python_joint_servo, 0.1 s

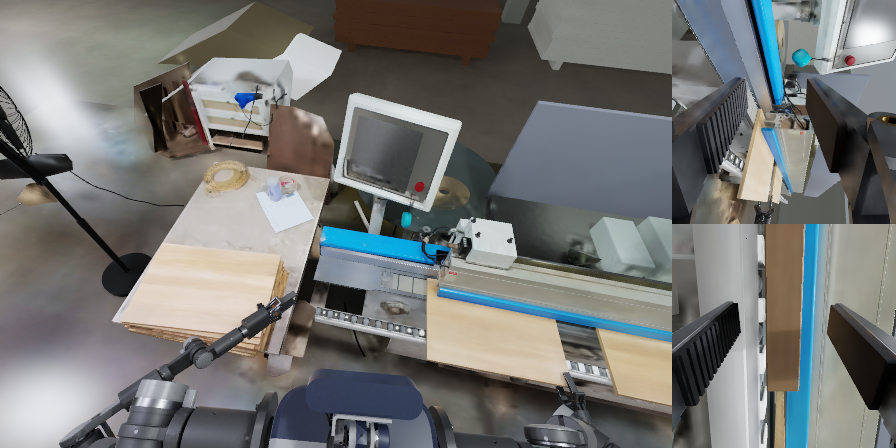R joints -81 48 -49 -28 -54 106 110, 329 -785 33, 99 11 3, -3 0 100, 58. L joints 84 46 -49 -107 119 -1 114, 456 216 215, 73 -66 -17, 13 -11 98, 40. Camera -54 42 1288, 63 3 -78, 8 -100 2
right.servo_j([-1.417, 0.837, -0.853, -0.489, -0.934, 1.850, 1.926])
right.gripper.move(0.058)
left.servo_j([1.473, 0.808, -0.853, -1.870, 2.085, -0.026, 1.995])
left.gripper.move(0.040)

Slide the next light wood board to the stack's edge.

right.servo_j([-1.419, 0.840, -0.851, -0.477, -0.933, 1.849, 1.930])
right.gripper.move(0.060)
left.gripper.move(0.041)
